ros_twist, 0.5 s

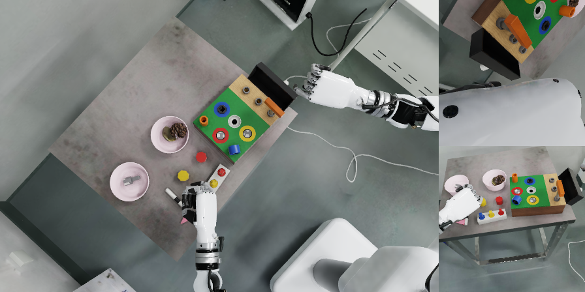R 507 -211 200, 60 22 -77, 48 67 57, 29, tips -39 125 190, -45 172 208, -50 121 152, -70 125 143, -91 131 136. L 513 198 99, 79 0 -62, 22 -93 29, 35, tips 21 94 202, 22 164 214, 33 118 159, 55 122 155, 77 127 151. Camera 441 145 1001, 12 -11 -99, -69 -73 0

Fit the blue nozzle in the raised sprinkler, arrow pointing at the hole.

right_twist: {linear: {x: 0.000, y: 0.000, z: 0.000}, angular: {x: 0.00, y: 0.00, z: 0.00}}
right_gripper: {position: 0.033}
right_thumb: {thumb_x: 0.000, thumb_y: 0.000, thumb_z: 0.000}
right_index: {index_x: 0.000, index_y: 0.000, index_z: 0.000}
right_middle: {middle_x: 0.000, middle_y: 0.000, middle_z: 0.000}
right_ring: {ring_x: 0.000, ring_y: 0.000, ring_z: 0.000}
right_little: {little_x: 0.000, little_y: 0.000, little_z: 0.000}
left_twist: {linear: {x: -0.094, y: -0.063, z: -0.021}, angular: {x: 0.24, y: -0.36, z: -0.52}}
left_gripper: {position: 0.034}
left_thumb: {thumb_x: 0.000, thumb_y: 0.000, thumb_z: 0.000}
left_index: {index_x: 0.000, index_y: 0.000, index_z: 0.000}
left_middle: {middle_x: 0.000, middle_y: 0.000, middle_z: 0.000}
left_ring: {ring_x: 0.000, ring_y: 0.000, ring_z: 0.000}
left_little: {little_x: 0.000, little_y: 0.000, little_z: 0.000}
